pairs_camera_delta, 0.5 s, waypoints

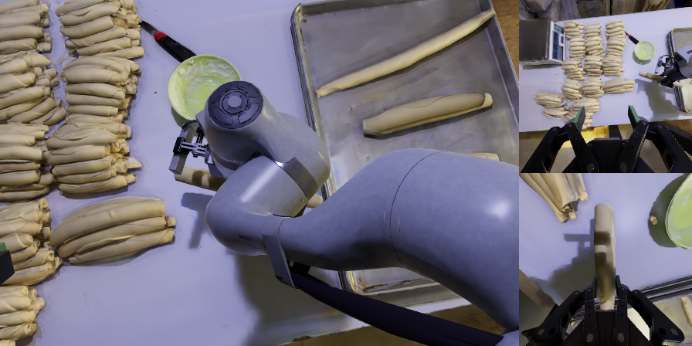R -25 23 960, 1 31 95, 20 -93 30, 40. L -345 97 610, -8 -20 98, 99 -14 5, 88. Camera 1014, 0 -31 -95

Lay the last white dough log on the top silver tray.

R: position x=+178 y=+23 z=-21 rotation rx=+0.0 ry=-5.3 rz=-15.0 grip=-1
